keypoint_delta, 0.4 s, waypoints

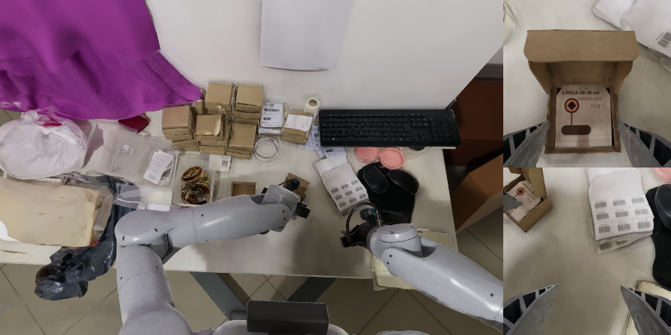R 290 1060 254, -11 91 39, 96 0 27, 55. L 117 1131 353, 20 91 36, 88 0 -47, 60. Camera 1190, 1 93 38, 100 -1 0

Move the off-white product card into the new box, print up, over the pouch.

R500500500504501501496500499 L503509506505500499497500502
